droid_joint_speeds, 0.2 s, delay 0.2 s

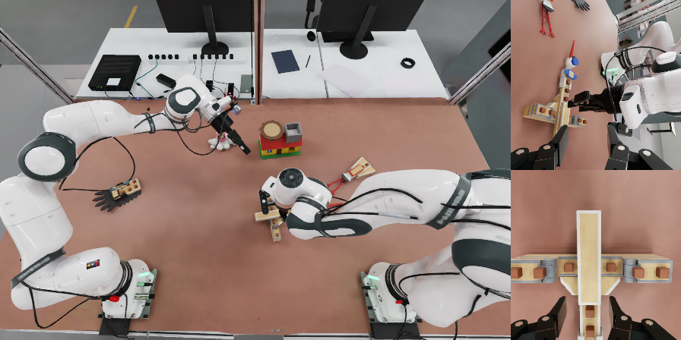R joints 39 11 18 -136 -6 147 -37, 270 -100 103, -1 0 -100, 99 16 0, 51. L joints 19 51 -64 -92 -18 110 31, 452 45 302, -60 -66 -46, -52 -11 85, 46. Camera 1 -1 1046, 44 1 -90, 1 -100 -1

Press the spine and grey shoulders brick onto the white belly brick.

[0.00, 0.00, 0.00, 0.00, 0.00, 0.00, 0.00, 0.42, 0.00, 0.00, 0.00, 0.00, 0.00, 0.00, 0.00, 0.47]
